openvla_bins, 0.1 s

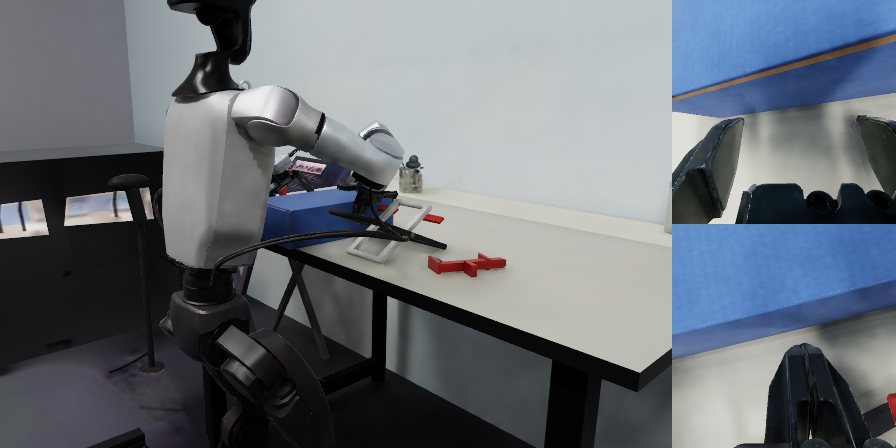R 44 -19 1222, -29 68 67, 90 -5 44, 0. L -83 -51 1383, 68 72 -12, -70 60 -39, 70. Camera 317, 0 -97 -23

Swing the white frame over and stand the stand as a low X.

128 128 128 128 128 128 0 128 128 128 128 128 128 224
